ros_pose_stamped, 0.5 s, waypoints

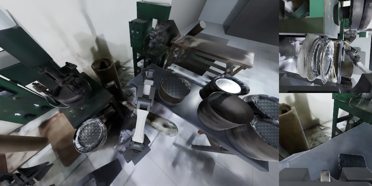R 458 -615 49, 85 -28 -44, -32 -95 -1, 17. L 247 289 33, 48 -82 -31, 10 -30 95, 51. Camera -8 -210 674, 46 -34 -82, -59 -80 0
right_pose: {position: {x: 0.4582, y: -0.6149, z: 0.0487}, orientation: {x: 0.838, y: -0.139, z: 0.521, w: 0.083}}
right_gripper: {position: 0.0165}
left_pose: {position: {x: 0.2471, y: 0.2894, z: 0.0334}, orientation: {x: 0.789, y: 0.188, z: 0.172, w: 0.560}}
left_gripper: {position: 0.0507}

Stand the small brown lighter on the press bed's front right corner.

right_pose: {position: {x: 0.4582, y: -0.6149, z: 0.0752}, orientation: {x: 0.838, y: -0.137, z: 0.523, w: 0.081}}
right_gripper: {position: 0.0113}
left_pose: {position: {x: 0.2474, y: 0.2893, z: 0.0337}, orientation: {x: 0.789, y: 0.187, z: 0.172, w: 0.559}}
left_gripper: {position: 0.0503}
